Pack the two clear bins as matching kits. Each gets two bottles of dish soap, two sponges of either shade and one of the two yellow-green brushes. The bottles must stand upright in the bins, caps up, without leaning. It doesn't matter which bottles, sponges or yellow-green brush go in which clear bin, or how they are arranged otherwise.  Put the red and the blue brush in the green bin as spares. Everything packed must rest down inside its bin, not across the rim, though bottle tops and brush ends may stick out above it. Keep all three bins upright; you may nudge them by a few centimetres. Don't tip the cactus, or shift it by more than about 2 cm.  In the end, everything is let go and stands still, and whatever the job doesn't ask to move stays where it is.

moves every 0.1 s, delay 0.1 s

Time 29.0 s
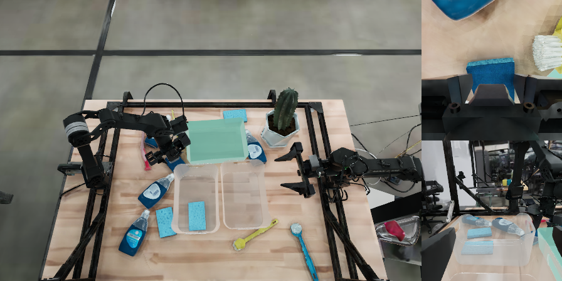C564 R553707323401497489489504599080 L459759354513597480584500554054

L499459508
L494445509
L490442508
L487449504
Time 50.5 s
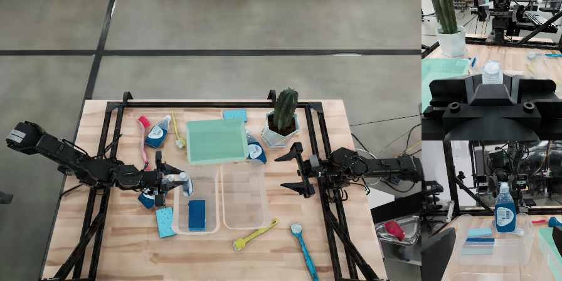C564 R553707323401497489489504599080 L479712321596525515515500401026

L498529509
L496523508
L497516507
L498509504
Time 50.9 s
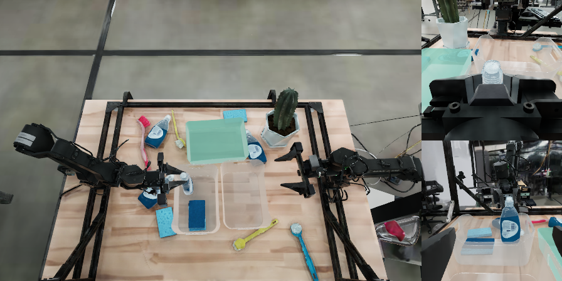C564 R553707323401497489489504599080 L478723324596524515515501401026

L499504501
hold
hold
hold
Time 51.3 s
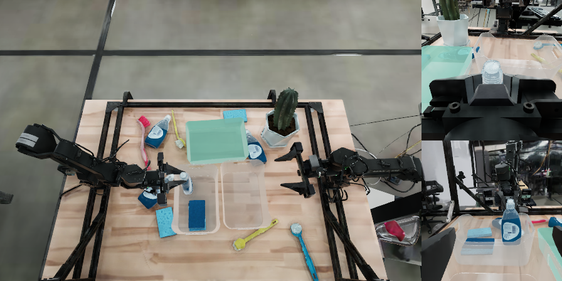C564 R553707323401497489489504599080 L477724325596524515515500401026

hold
L500501501500500500525
L499503501500500500525
L499501500500500500522
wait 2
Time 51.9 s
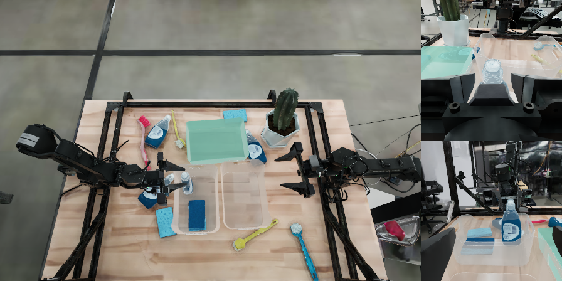C564 R553707323401497489489504599080 L477724325596524515515500401050

hold
hold
L501498500
L504491499
L505482499
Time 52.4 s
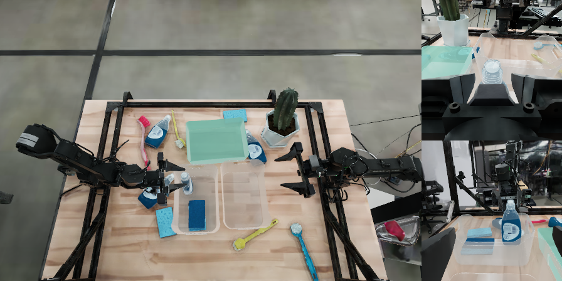C564 R553707323401497489489504599080 L477724325596524515515500401050

L505474498
L504467499
L501464500
L497464501
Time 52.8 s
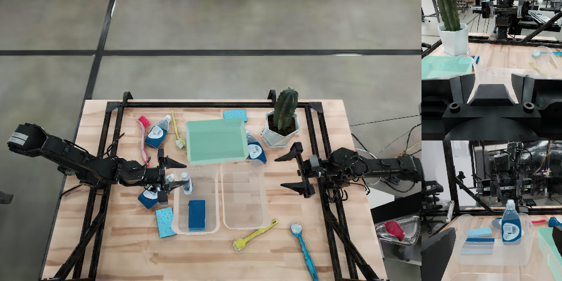C564 R553707323401497489489504599080 L479713324596524515515500401050

L493467502
L492473501
L495484501
L498495501
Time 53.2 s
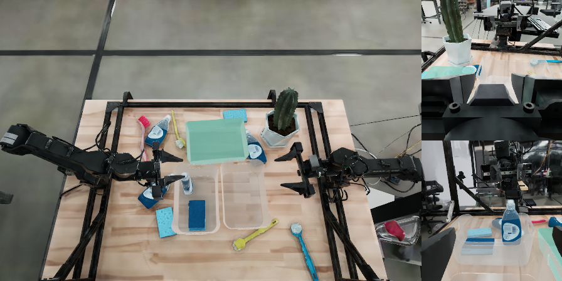C564 R553707323401497489489504599080 L477701325596524515515500401050

hold
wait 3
L501502501500499501500
L504506507497497504500
L508512516492494507500
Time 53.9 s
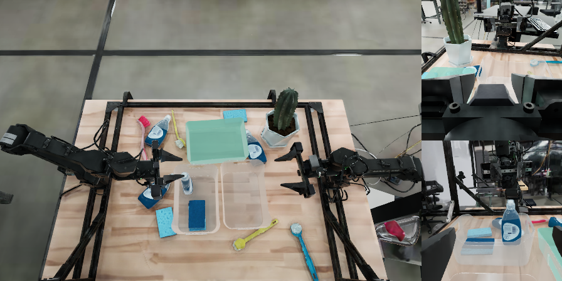C564 R553707323401497489489504599080 L477700325596524515515500401050

L511519524487491511500
L512524532483487514500
L511529539480483516500
L507534545476479517500
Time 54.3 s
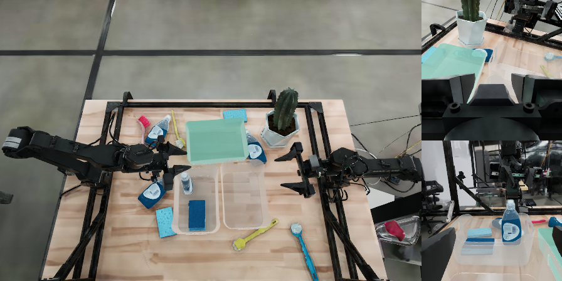C564 R553707323401497489489504599080 L481706334589540522529489405050

L501537550473476517500
L495538553471472517500
L489538553470469516500
L482537550470467515500
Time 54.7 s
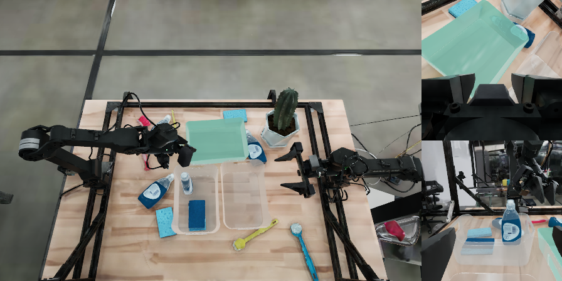C564 R553707323401497489489504599080 L481721354567569529563469428050

L477535546470466514500
L474531541472466513500
L473527535475467511500
L474522529478470509500
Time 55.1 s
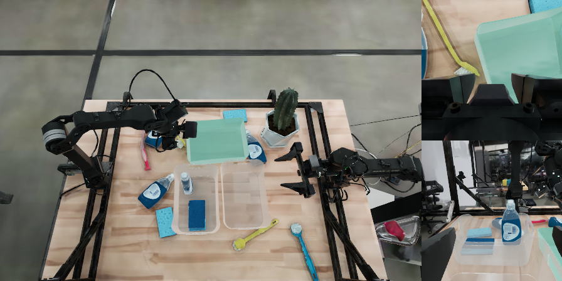C564 R553707323401497489489504599080 L471736374535592520594467488050

L478517521482475508500
L483511515486481506500
L490507508492489503500
L496503503497496501500
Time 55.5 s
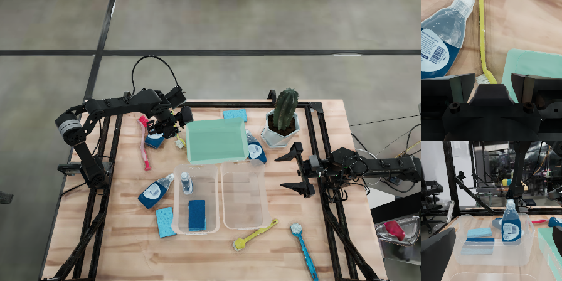C564 R553707323401497489489504599080 L463742382520598507594478525050

hold
hold
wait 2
L501507501500500500477
L501513501500500500477
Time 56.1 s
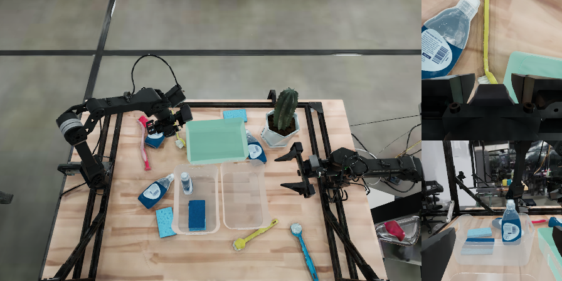C564 R553707323401497489489504599080 L462742382520598506594479527050

L501515501499500500486
L500514500
L500512501
L500507500
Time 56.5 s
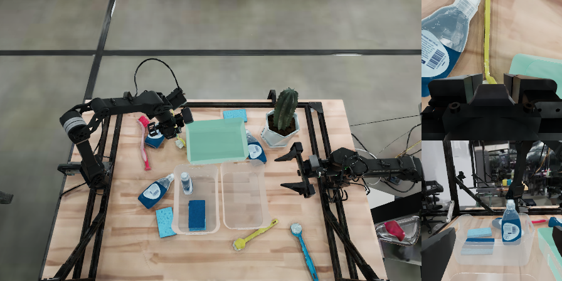C564 R553707323401497489489504599080 L463748383520598505594479527028

L500506500
L500508500
L500510500
L500508500
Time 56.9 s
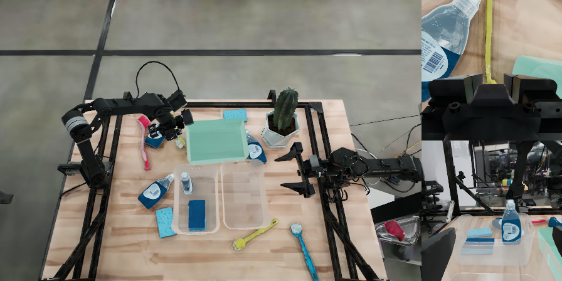C564 R553707323401497489489504599080 L463751383520598505594479527028

L500507500
L500507500
L500506500
L500504500
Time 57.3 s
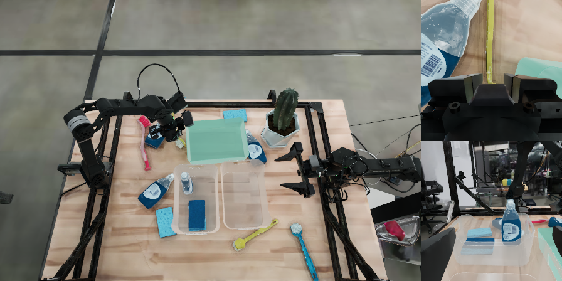C564 R553707323401497489489504599080 L463754383520598505594479527028

L499504500
L499505500
L499505499
L500505500
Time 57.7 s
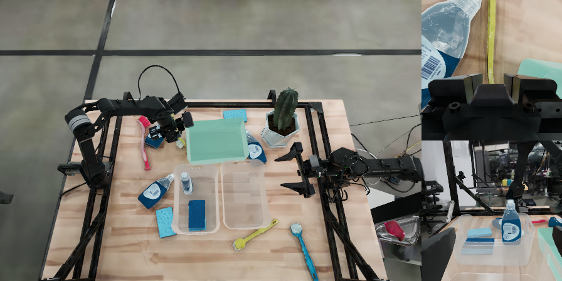C564 R553707323401497489489504599080 L463755383520598505594479527028

L500505500
L500504500
L499504499
L500505500
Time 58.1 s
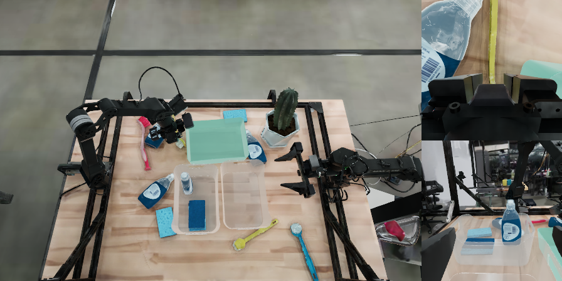C564 R553707323401497489489504599080 L463757382520598505594479527028

L499506499
L499504500500500500472
L500502500500500500472
L500502500500499500485
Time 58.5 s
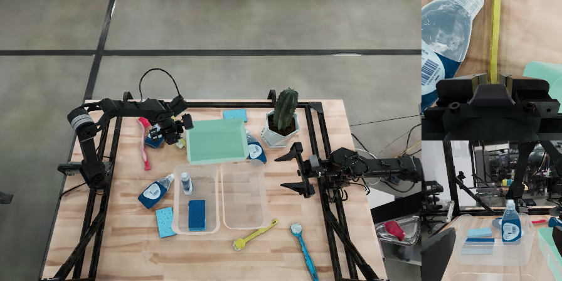C564 R553707323401497489489504599080 L462759382520598505594479527012

L500501500500499500493
L499501500500500500493
L499501499500500500493
L500494500
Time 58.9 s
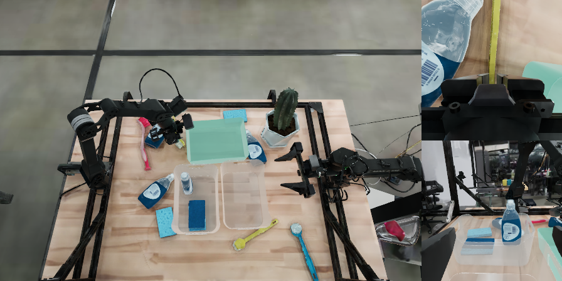C564 R553707323401497489489504599080 L463759382520598506594479527008

L502479502
L504458503
L502444502
L498441499
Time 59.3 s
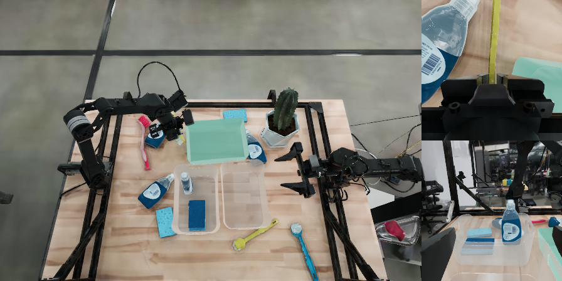C564 R553707323401497489489504599080 L463749383520598505594479527008

L496447497
L496464497
L497484499
L499496500
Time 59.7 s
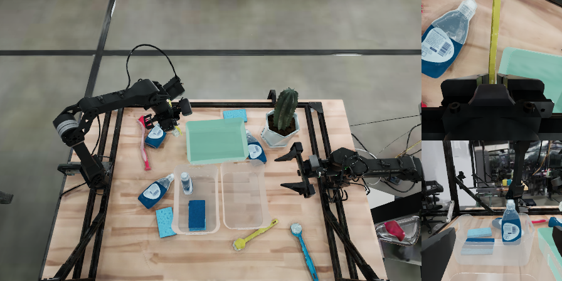C564 R553707323401497489489504599080 L462731382520598505594479527008

hold
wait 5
L504499496
L516497485499502499493
L532494469497504498493
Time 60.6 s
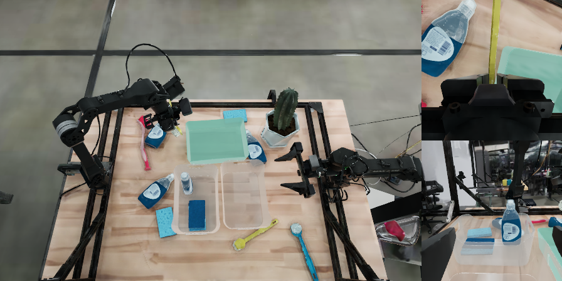C564 R553707323401497489489504599080 L464730381520598506594479527008

L543492452495505497493
L549490436494507497493
L549489421493508497493
L544490410492508498493
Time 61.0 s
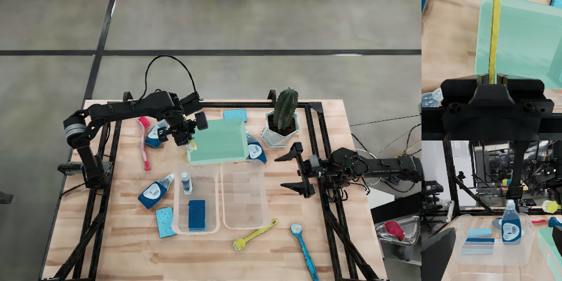C564 R553707323401497489489504599080 L481727361524597498595477521008

L535490403492508499493
L525491401492508501493
L514491406492507501493
L506494418493506502493
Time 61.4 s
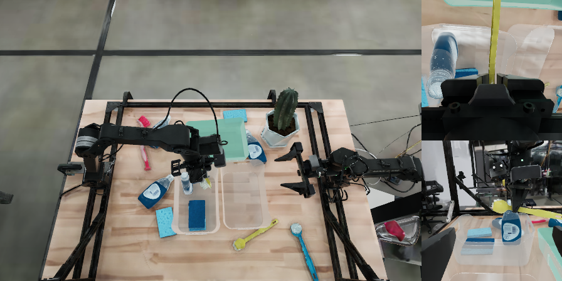C564 R553707323401497489489504599080 L494723323524596485597478512008

L500495438495504501493
L499497462497503501493
L499499485
L500500497
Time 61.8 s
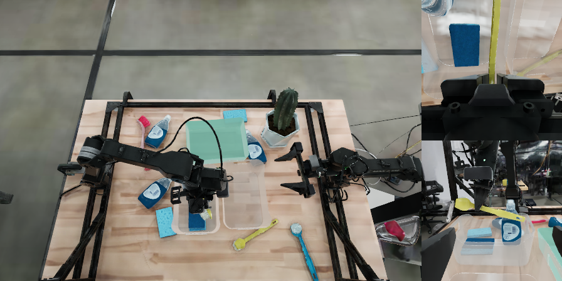C564 R553707323401497489489504599080 L495721301521595479598480509008

hold
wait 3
L499507499
L498522497
L495541495
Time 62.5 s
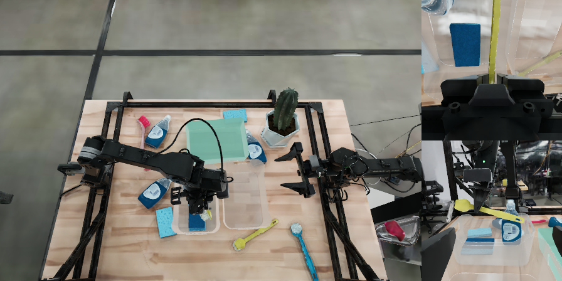C564 R553707323401497489489504599080 L494723301521595478598481509008

L490554493
L484557494
L482548497
L486531499
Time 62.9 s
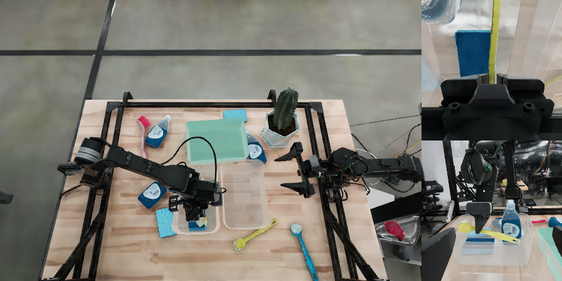C564 R553707323401497489489504599080 L489744299520595478598481508008

L494512500
hold
hold
hold
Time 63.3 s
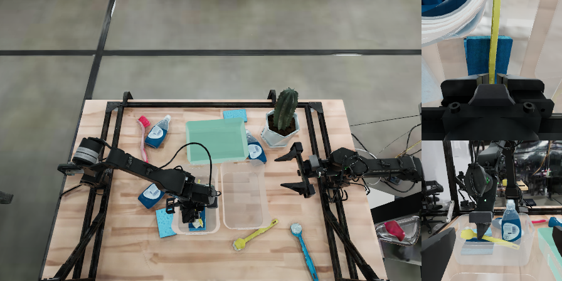C564 R553707323401497489489504599080 L487749299521595478598481508008

hold
L500500501500500500529
L500500500500500500529
L500500500500500500523
hold
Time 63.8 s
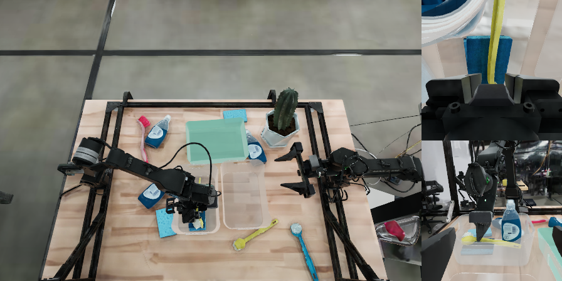C564 R553707323401497489489504599080 L487749299521595478598480508032

hold
hold
L497489499
L491461496
L483439494
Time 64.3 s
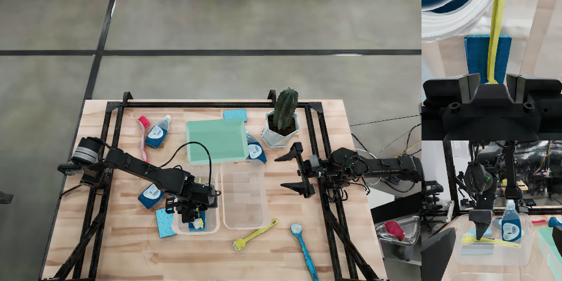C564 R553707323401497489489504599080 L486748299521595478598480508036

L482446496
L489476499
L497496500
hold
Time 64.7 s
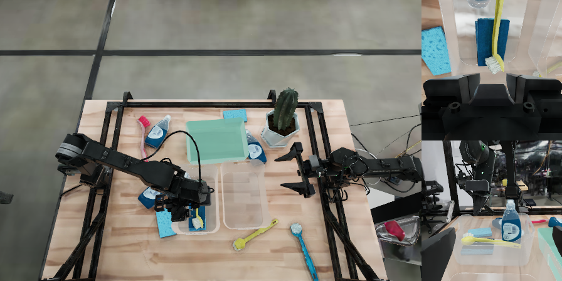C564 R553707323401497489489504599080 L481729297521595478598480508036

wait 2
L497502499502501499500
L488504496508506496500
L478506493515512491500
L469509494521517487500
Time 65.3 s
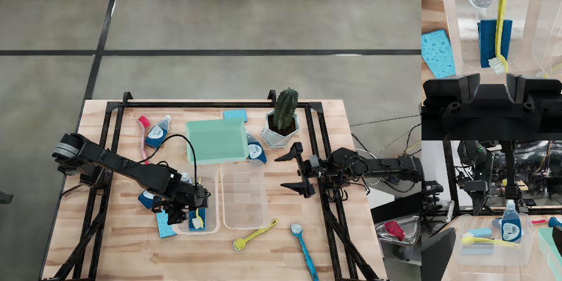C564 R553707323401497489489504599080 L479730296522596481598478505036

L464510496525520484500
L462508500526521482500
L465506504524520482500
L470504507521517483500
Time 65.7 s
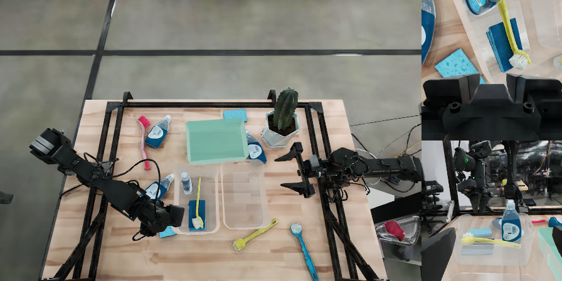C564 R553707323401497489489504599080 L465733294540592503588463469036

L477502506516513486500
L486502505510508491500
L495500502504503496500
hold
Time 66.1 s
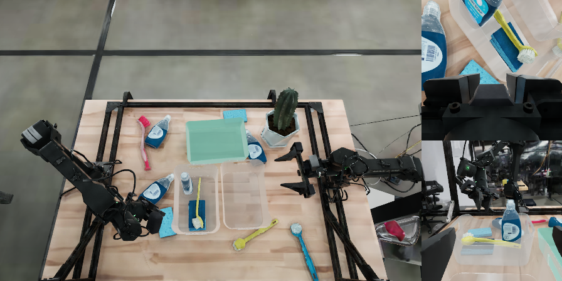C564 R553707323401497489489504599080 L456734297559580514571457444036

hold
hold
hold
L501505498500500500464
L503511496500500500464
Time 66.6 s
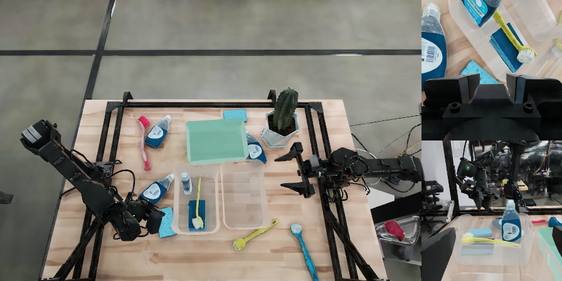C564 R553707323401497489489504599080 L456734297560579514570457443030

L503510497500500500477
L502510497
L502513496
L503515495
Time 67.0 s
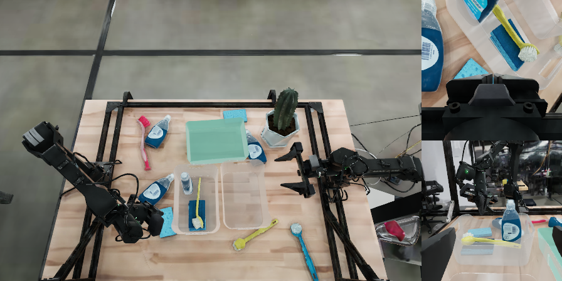C564 R553707323401497489489504599080 L457738295560579514570457443000

L503515496
L502512497
L501513497500501500500
L502514497
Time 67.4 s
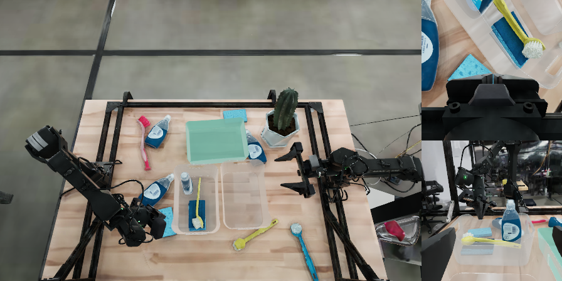C564 R553707323401497489489504599080 L458743294560579514570457443000

L502515497
L501515497
L501515496
L501513497
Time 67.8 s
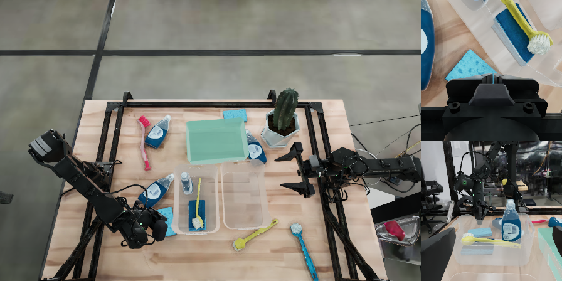C564 R553707323401497489489504599080 L458749292560579513569457442000

L500513498
L500514498
L499514499
L500512499500501501500
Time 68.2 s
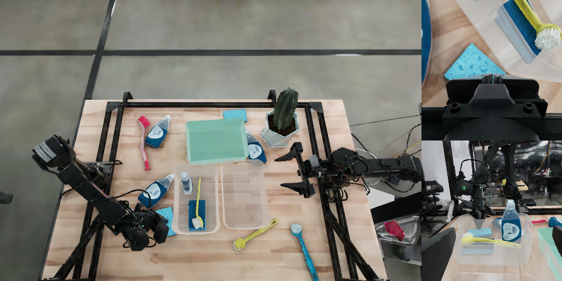C564 R553707323401497489489504599080 L459754292560579513569457442000

L500512499
L495508496
L491504492
L490502492
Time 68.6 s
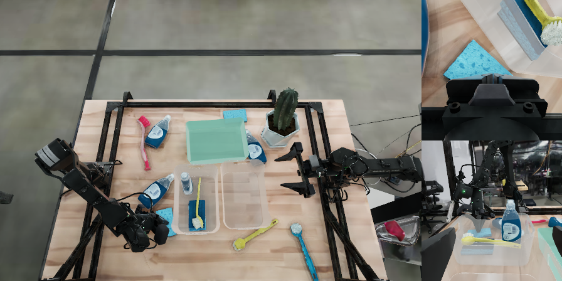C564 R553707323401497489489504599080 L458757290560579513569457442000

L490502492
L489502491
L488501490
L488502491
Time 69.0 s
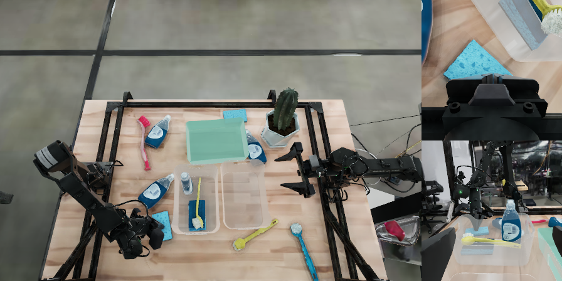C564 R553707323401497489489504599080 L454757287560579513569456442000

L491502494
L492502494
L489502491
L488501490
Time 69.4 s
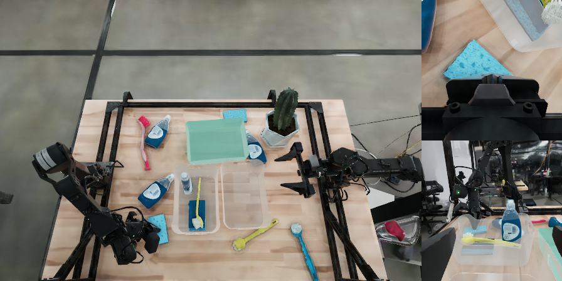C564 R553707323401497489489504599080 L451757284561578513569457442000

L488501491
L491502493
L491502493
L490502491
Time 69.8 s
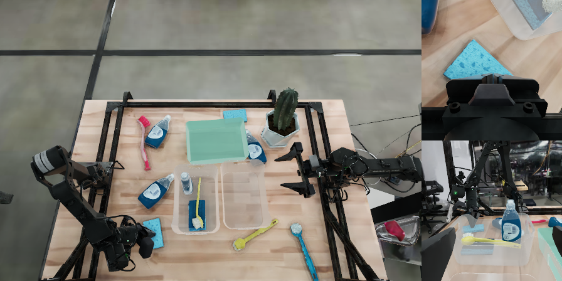C564 R553707323401497489489504599080 L447757280561578513569457442000

L488501490
L488502491
L491502493
L491502494
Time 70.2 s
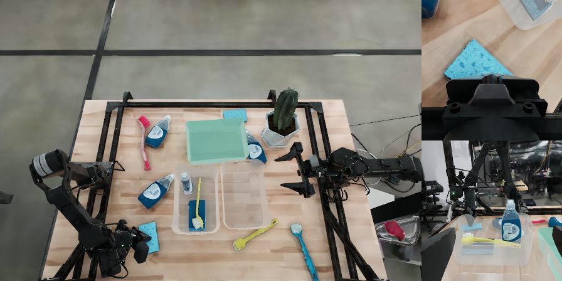C564 R553707323401497489489504599080 L443757277561578513569456442000

L491501493
L491501493
L492501495
L494502496
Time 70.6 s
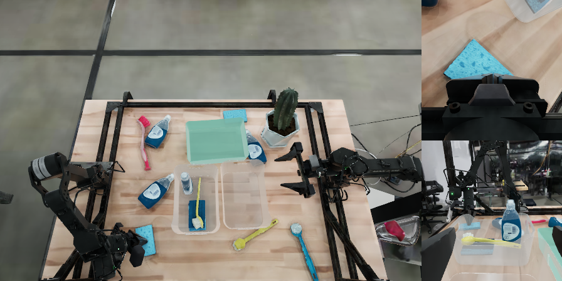C564 R553707323401497489489504599080 L440757274561578513569456442000

L497495498
L499489499
L500491500
L500491500500500501540
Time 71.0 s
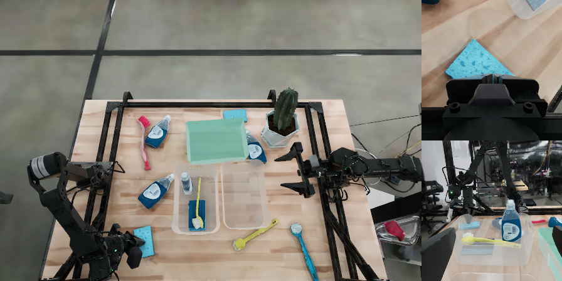C564 R553707323401497489489504599080 L438755273560579513569458441000

L500488501500500501540
L499485501500500500540
L500491500500500500531
L500497499499500500518
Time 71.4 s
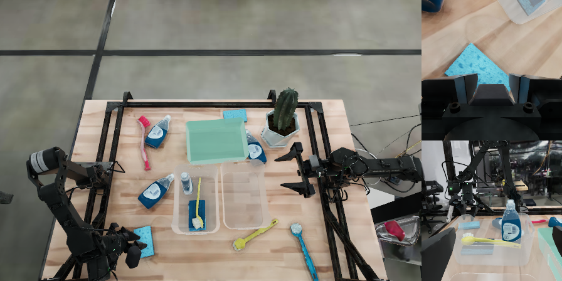C564 R553707323401497489489504599080 L438751273559579513569458442047

L500500500500500500508
hold
hold
hold
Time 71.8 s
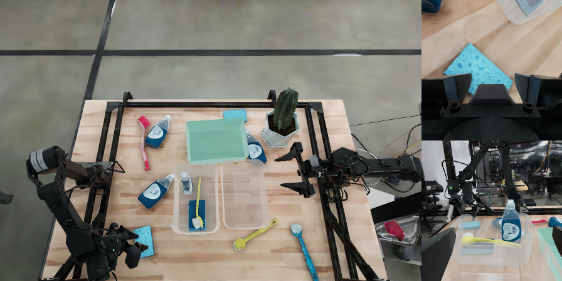C564 R553707323401497489489504599080 L438750273559579513570458442060

hold
L500500501499499501500
L500501502495494505500
L501500501489488511500
L500498502484483516500
L499495501480479519500
